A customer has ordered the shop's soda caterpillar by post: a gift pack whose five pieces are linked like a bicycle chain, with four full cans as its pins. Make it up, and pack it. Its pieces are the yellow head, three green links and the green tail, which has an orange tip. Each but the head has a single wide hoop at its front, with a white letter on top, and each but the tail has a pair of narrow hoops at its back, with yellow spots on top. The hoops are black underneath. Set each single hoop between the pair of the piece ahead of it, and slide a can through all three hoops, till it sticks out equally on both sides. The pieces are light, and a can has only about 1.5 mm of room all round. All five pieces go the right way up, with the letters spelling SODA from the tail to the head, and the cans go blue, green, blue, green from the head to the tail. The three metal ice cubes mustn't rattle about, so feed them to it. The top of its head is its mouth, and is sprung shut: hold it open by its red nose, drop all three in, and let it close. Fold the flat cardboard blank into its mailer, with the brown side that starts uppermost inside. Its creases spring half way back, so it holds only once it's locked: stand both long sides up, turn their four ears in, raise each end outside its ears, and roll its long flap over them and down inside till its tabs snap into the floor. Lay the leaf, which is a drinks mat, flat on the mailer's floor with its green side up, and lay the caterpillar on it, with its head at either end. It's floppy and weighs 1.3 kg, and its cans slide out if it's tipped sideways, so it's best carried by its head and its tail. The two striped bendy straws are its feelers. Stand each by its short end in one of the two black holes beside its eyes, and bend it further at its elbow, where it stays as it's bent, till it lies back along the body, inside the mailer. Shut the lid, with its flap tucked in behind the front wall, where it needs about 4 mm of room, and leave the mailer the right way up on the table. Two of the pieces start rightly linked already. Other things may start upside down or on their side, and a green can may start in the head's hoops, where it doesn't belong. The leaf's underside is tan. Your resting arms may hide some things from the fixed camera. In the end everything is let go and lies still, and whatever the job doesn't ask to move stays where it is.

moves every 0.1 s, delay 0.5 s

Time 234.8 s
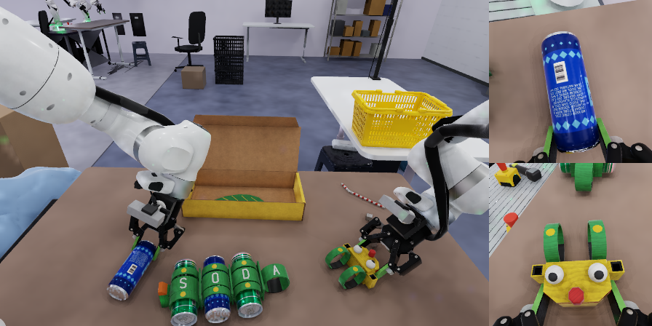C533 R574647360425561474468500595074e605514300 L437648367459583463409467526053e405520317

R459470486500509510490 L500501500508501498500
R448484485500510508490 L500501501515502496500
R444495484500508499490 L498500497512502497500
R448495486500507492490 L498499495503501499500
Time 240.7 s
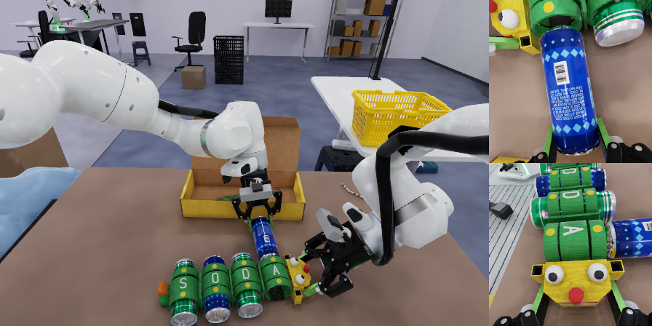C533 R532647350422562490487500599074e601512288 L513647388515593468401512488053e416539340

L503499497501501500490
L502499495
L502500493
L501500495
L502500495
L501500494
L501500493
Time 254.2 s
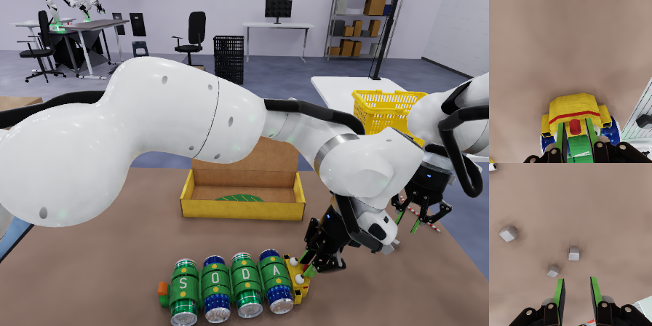C533 R606635379478595479569500428036e605512290 L536638350462592495512500401028e451544318

L499497501501500490486
L498494500502500480490
L494492499503500474490
L491494498503500475490
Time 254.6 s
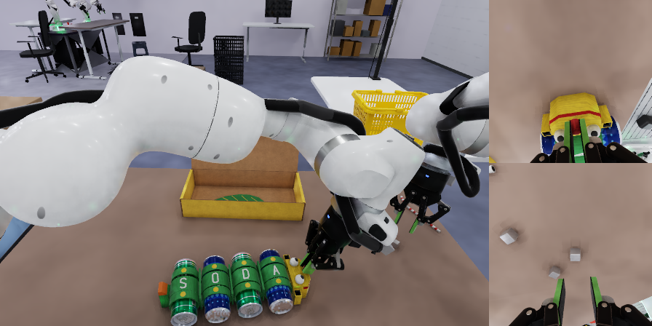C533 R606635379478595479569500427036e605512291 L536638350462592495512500401013e450542317

L495497497503500476490
L494497497502500476490
L492496497503501476490
L493496497503500476490
L493497497503500476490
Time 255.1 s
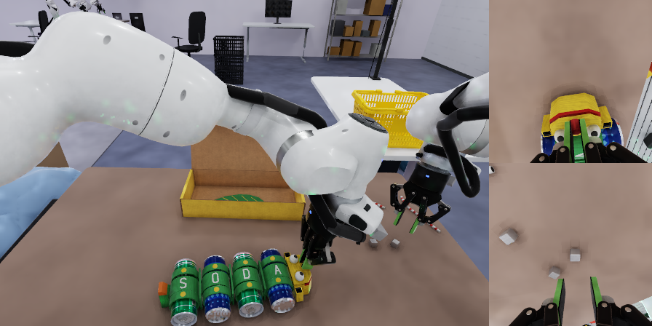C533 R606635379478595479568500427036e605512291 L535635350488599499513500401013e436529313

L494497496502501478490
L495498497501501486490
L498498497500501489490
L497499498500500490490
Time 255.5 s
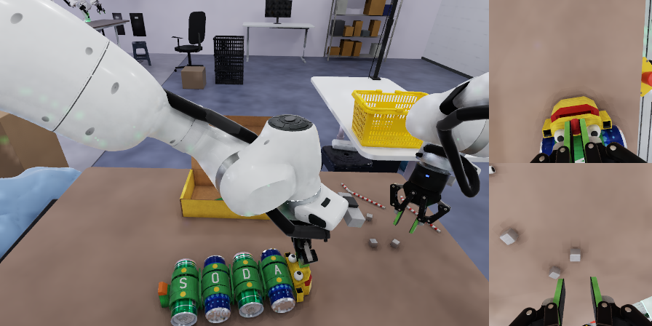C533 R606635379478595479568500427036e605512291 L534633350522597504513501401013e423518303

L497498500501500488490
L496499498502500488490
L498499499501500492490
L500500499501500496490
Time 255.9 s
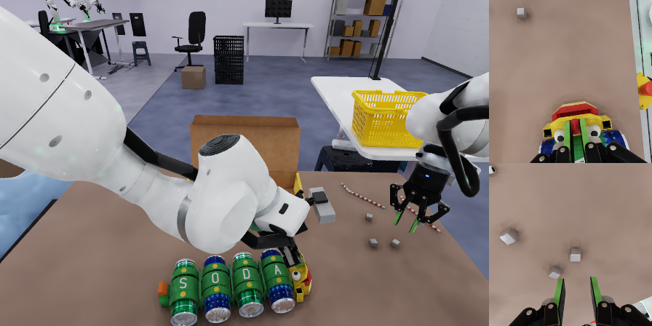C533 R606635379478595479568500427036e605512291 L531631349547588506512501401013e418515296

hold
hold
hold
hold
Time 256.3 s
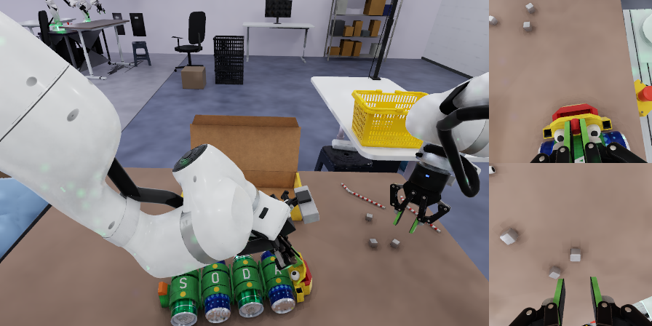C533 R606635379478595479568500427036e605512291 L530631349559580508513500401013e418515294

hold
hold
hold
hold
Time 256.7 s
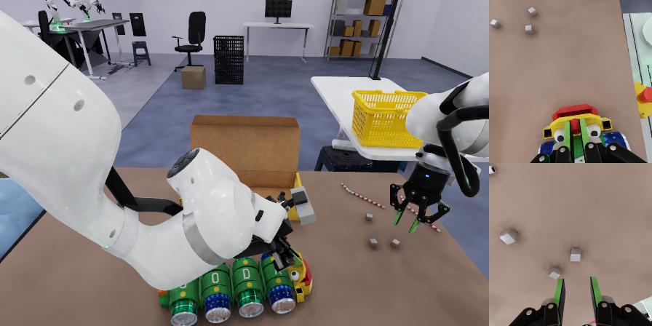C533 R606635379478595479568500427036e605512291 L530631349561579508513501401013e418515295

R498506499500502500500
R496512498500504500500
R495517497500505500500
R496516497501505500500
R496518497
R496523497
R497523498
R498517500
R499508500
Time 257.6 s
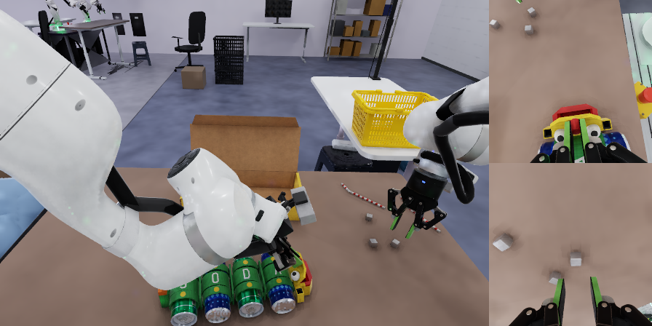C533 R604639378476595480564500423036e605512292 L530631349561579508512500401013e418515295

R499505499
R499503499
hold
R500500500500500500464
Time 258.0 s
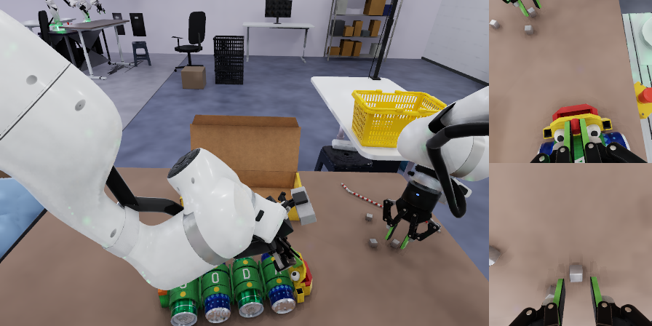C533 R603648377476595480563500422036e606513296 L530631349561579508512500401013e418515295

R500500500500500500464
R500500500500500500467
R500500500500500500477
R500500500500500500484
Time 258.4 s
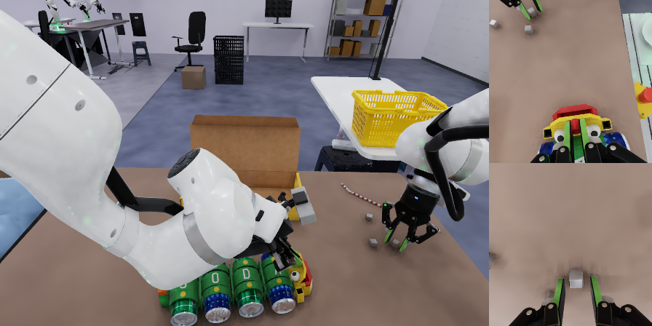C533 R603649377476595480563500422036e606513297 L530631349561579508512500401013e418515295

R500500500500500500484
R500488500500500500484
R500476500
R481462493500505503490
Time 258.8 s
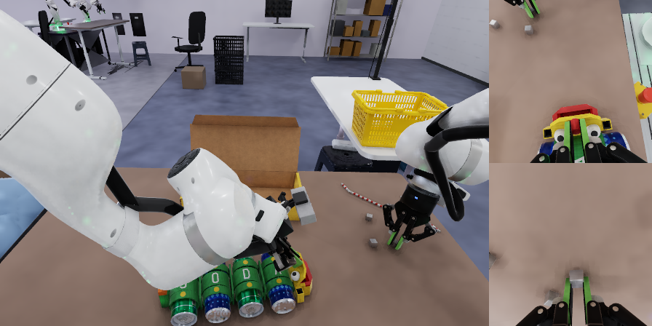C533 R603649377476595480563500422016e606513297 L530631349561579508512500401013e418515295

R463460485499509506490
R445472478499513509490
R441484476498515509490
R439495475497515510490
R438497477497514510490
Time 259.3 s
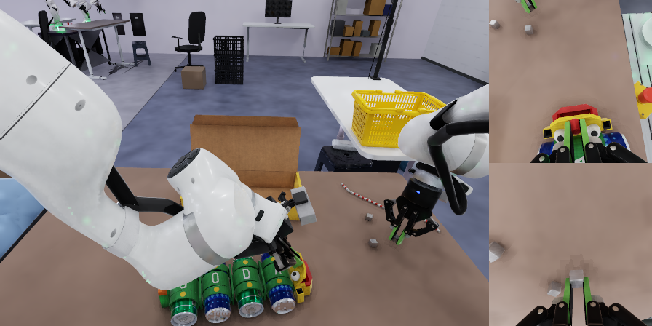C533 R602643377474595481562501421016e605513293 L530631349561579508512500401013e418515295

R438500478496514510490
R439502477496514510490
R440505478496514510490
R442506478495514510490
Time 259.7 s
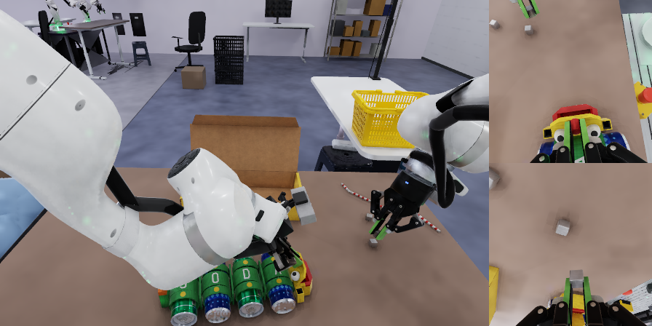C533 R580632369459590484545505411016e601511278 L530631349561579508512500401013e418515295

R455510484496510507490
R466512490498506505490
R480514497499503502490
R487514498
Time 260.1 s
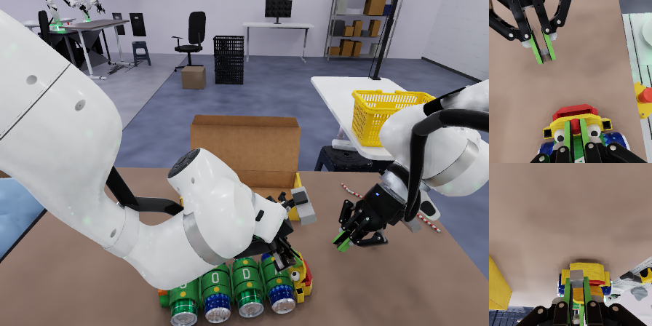C533 R553632360443581488526503403016e599511270 L530631349561579508512500401013e418515295

R495508500
R497503500 L502497501
R501502499 L500498501
R501502499
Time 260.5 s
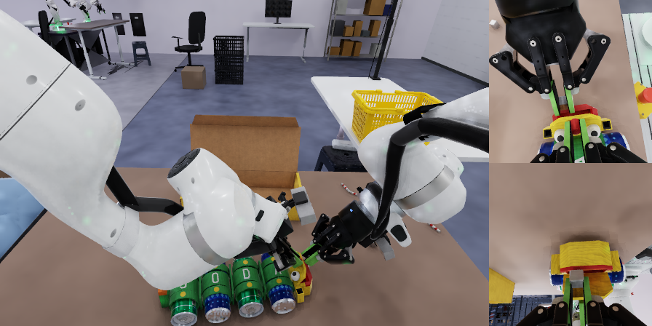C533 R535636353433574491513500401016e598511270 L530631349560579508513500401013e418515295

R501502499
R501502499
R501502499
R502503499
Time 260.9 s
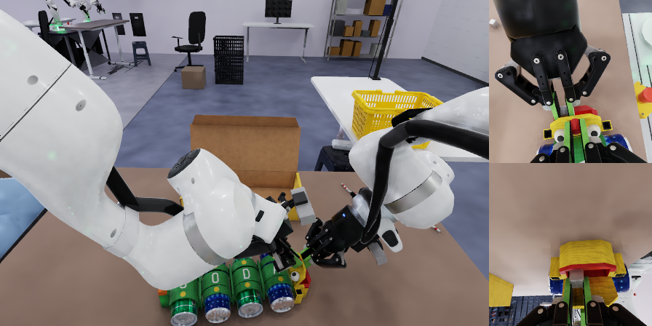C533 R533637353433574491513500401016e598511273 L530631349561579508512500401013e418515295

R502503499
R502502499
R502502499
R502502499
R502502499
R502502499
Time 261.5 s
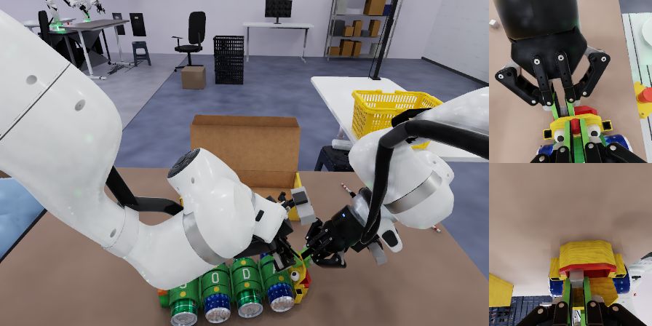C533 R533637353433574491513500401016e598511273 L530631349561579508512500401013e418515295

R504502497
R506502495500502499490
R506502495
R504502496
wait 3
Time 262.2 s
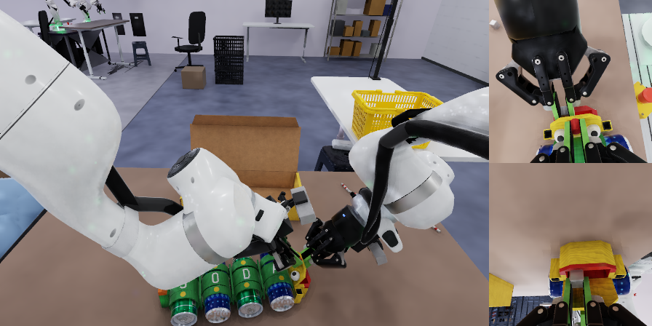C533 R533637353433574492512500401016e598511273 L530631349561579508512500401013e418515295

R500498499 L499501499500500495490
R500495499500499501490 L497500499501500489490
R498495499500500505490 L496500499502500485490
R497495499499500509490 L497500499502500485490
R496497499499500512490 L499500499501500490490
R496499501499500511490 L500499499501500496490
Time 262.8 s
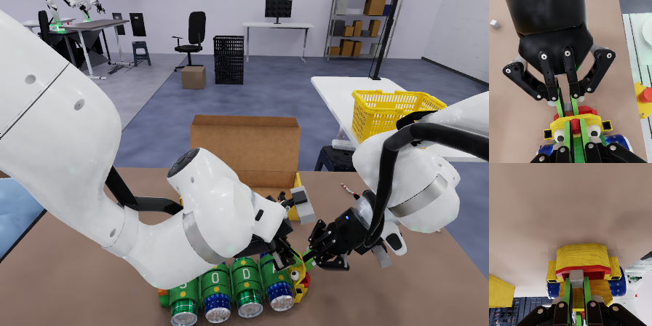C533 R534638352433574493511500401016e598511271 L530631349561579508513500401013e418515295

R497499501499500507490
R498499501 L502499498
R499497501 L501500498
R499498501 L502500498
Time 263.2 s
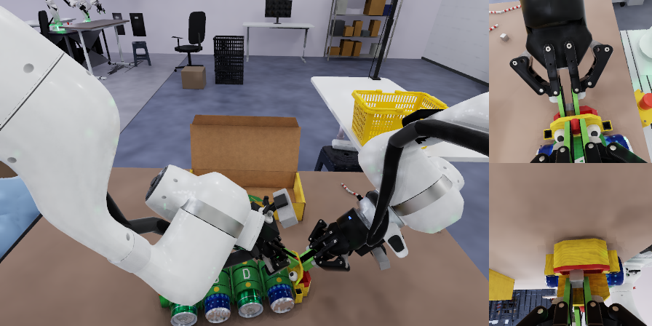C533 R534636352428569492511500401016e598511272 L528631349573567510513500401013e417515295

L502500498
L502500498
L502500498
L502500498
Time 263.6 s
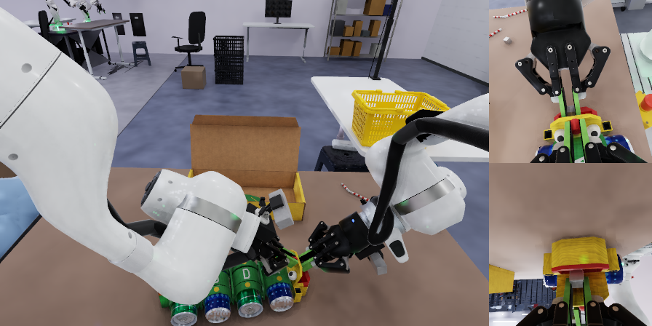C533 R533636352423563491511500401016e599511276 L528631349574566510513501401013e416514294

L501500498
hold
hold
L499502500
L499502500
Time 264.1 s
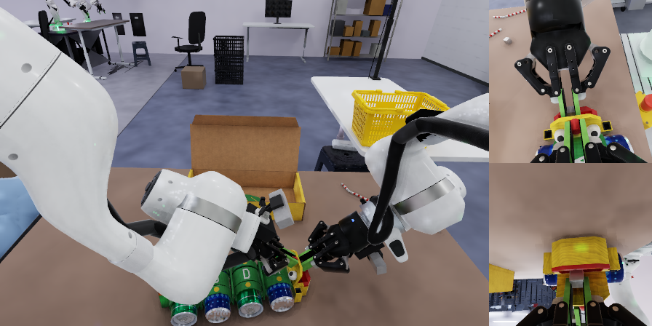C533 R533636352423563491511500401016e599511276 L528631349574566510513501401013e416514294

R502500501501500500514 L499502500
R502500500501500500511 L499502500
R502500500500500500511 L499502500
R499498499 L499502500
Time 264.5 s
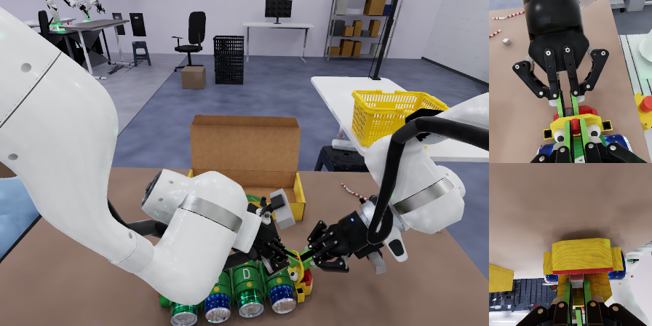C533 R532636352423563491511500401016e599511276 L528630349575566510513500401013e417514294

R498497500 L499502500
R498497500 L499502500
R506490501500500500500
R515482502 L499501500
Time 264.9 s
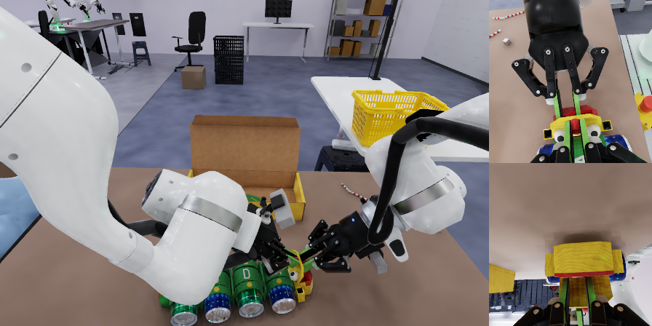C533 R533636352423563492511500401026e599511276 L528630349575566510513500401013e417514294

R531479509496496488509
R541483514492492476509
R547486525491490469507
R548489526492491471500
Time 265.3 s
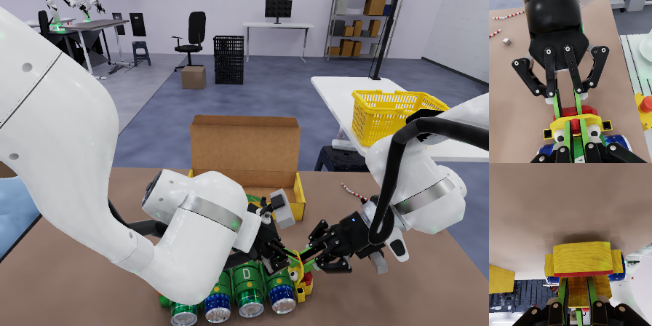C533 R534636352423564492511500401027e599511275 L528630349575566510513500401013e417514294

R556499526497493473500 L498501500
R556500528503494474500
R555506527510495477500
R554512527514496479500
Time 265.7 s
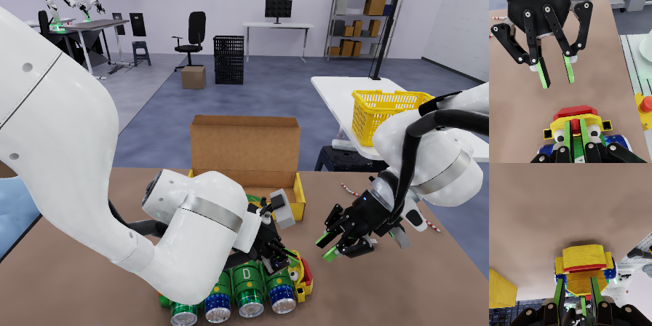C533 R548630357441579484516492402036e599511270 L528630349575566510513500401013e417514294

R546516522515497484500
R538516517514498488500
R517508508508499494500
R505503500
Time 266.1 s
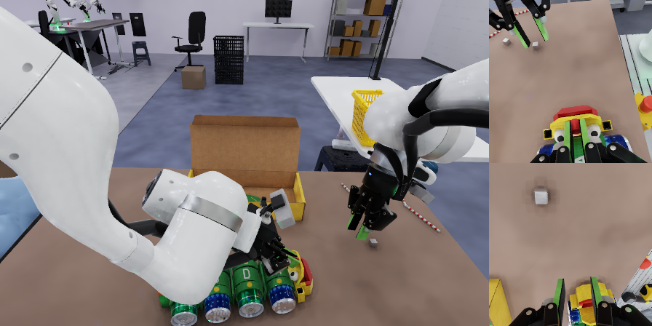C533 R574629371482597482521486403036e598511276 L528630349574566510513500401013e417514294

R497498498
R498498499
R499500498
R499500499
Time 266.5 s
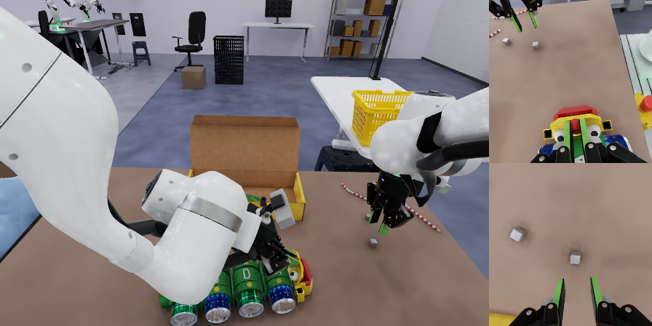C533 R589634379499600500523500403036e597511275 L528630349574566510513500401013e417514294

R499500499
R498500499
R498500499
R498500499
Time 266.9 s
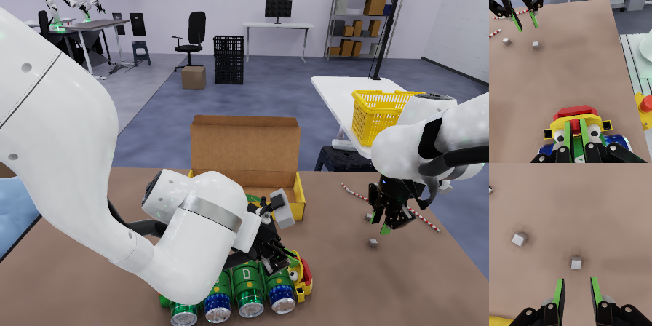C533 R590634379500600501523501403036e597511275 L528630349574566510513500401013e417514294

R498500499
R498500499
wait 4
R501506500500505500500
R502512501500510500500
R503517503500511500500
R502517503500511500500
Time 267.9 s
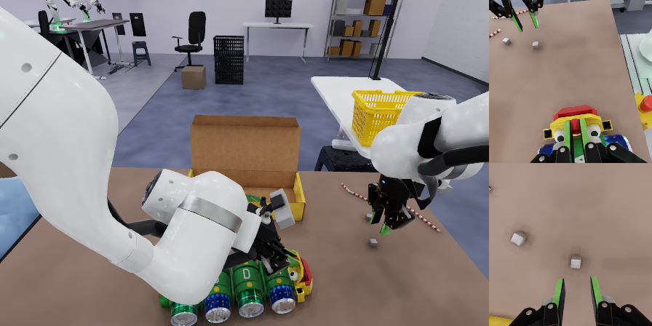C533 R589634379500600500523500403036e597511275 L528630349574566510513500401013e417514294

R501519502500507500500
R501523501
R502522500
R502517501
R501509501
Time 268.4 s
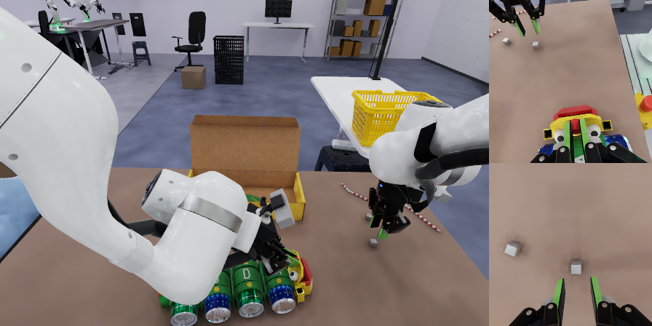C533 R590639379499600500509500400036e598511279 L528630349574566510513500401013e417514294

R501506500
R502502500
hold
R501500500501499499464
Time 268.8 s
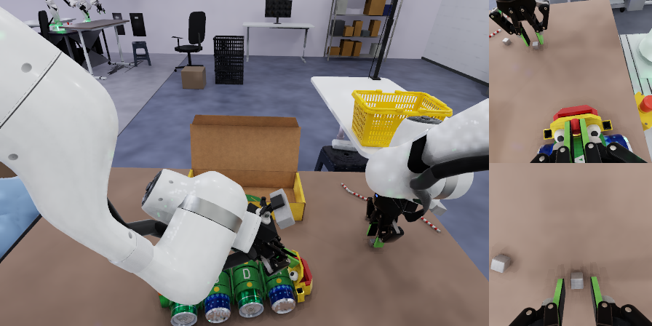C533 R590648379499600499505499400036e599511285 L528630349574566510513500401013e417514294

R501500500501499499464
R501500499501500499467
R501500499500500500477
R501500499500500500484
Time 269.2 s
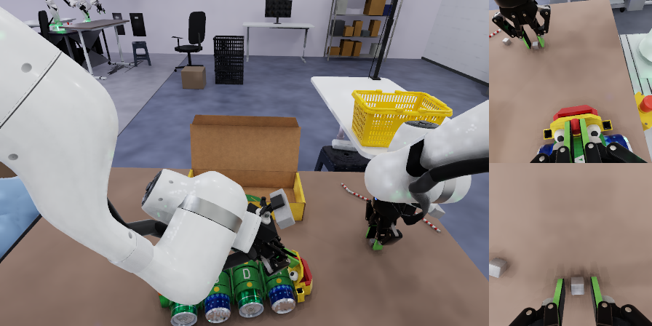C533 R590650379499600499505499400036e599511287 L528630349574566510513500401013e417514294

R501500499500500500484
R501486499500500500484
R501473499
R482460488499499506490
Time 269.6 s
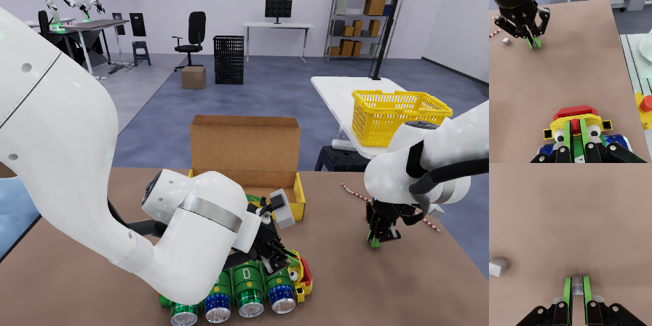C533 R590650380500600500506500400016e599511287 L528630349574566510513500401013e417514294

R462459475498498513490
R445471465498498519490
R443483462499498520490
R441497461499498521490
R440499462499498520490
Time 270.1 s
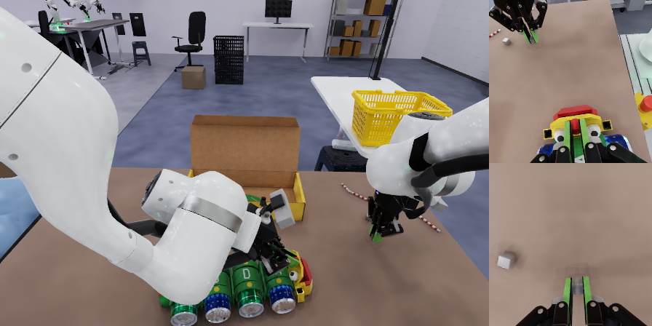C533 R589643379499600500506500400016e598511281 L528630349574566510513500401013e417514294

R441498462499498520490
R442497463499499520490
R454503473500499515490
R465508482501500510490
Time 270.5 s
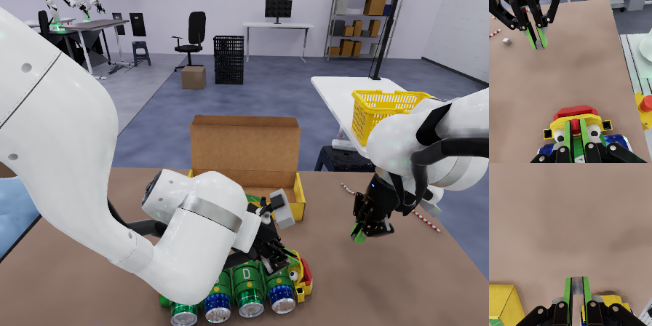C533 R567632366473596496509499400016e598512265 L528630349574566510513500401013e417514294

R479513493500500504490
R486514497
R495509502
R497502501
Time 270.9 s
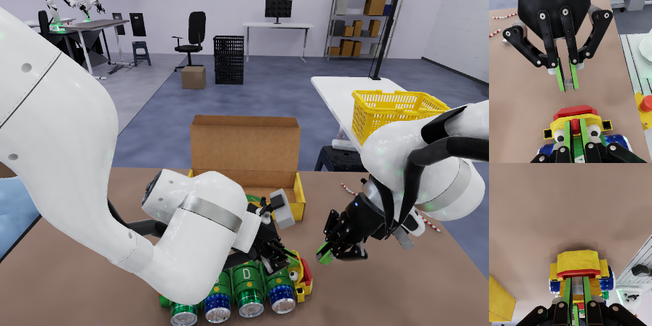C533 R542631350448585493512499401016e601512259 L528630349574566510513500401013e417514294

hold
hold
hold
hold
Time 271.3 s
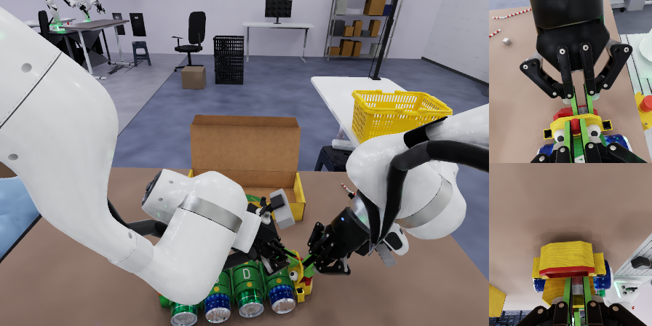C533 R534636347443582492512499401016e602512263 L528630349574566510513500401013e417514294

hold
hold
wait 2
R500500500500500500514
R500499500500500500511
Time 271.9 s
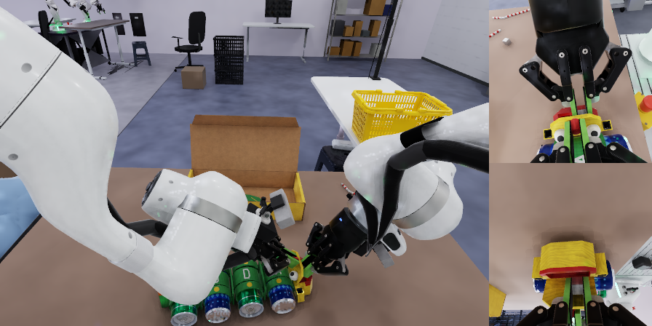C533 R533636347443582493512500401016e601512263 L528630349574566510513500401013e417514294

R500499500500500500511
R501500500
hold
hold
R509491504
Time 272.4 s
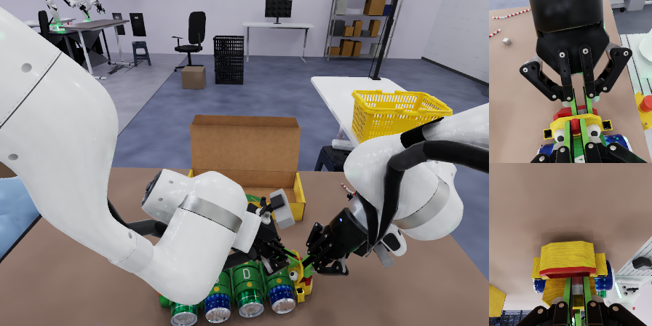C533 R533636347443582493512500401024e602512263 L528630349574566510513500401013e417514294

R519482506
R537480523502493497509
R548485537504487493509
R553493550503485492507
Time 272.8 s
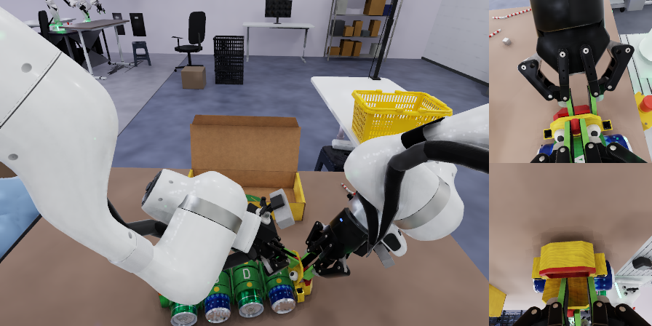C533 R533636347443582493512500401027e602512262 L528631349574566510513500401013e417514294

R551495550503485493500
R550498548503485492500
R551498548503485492500
R551502548501485493500
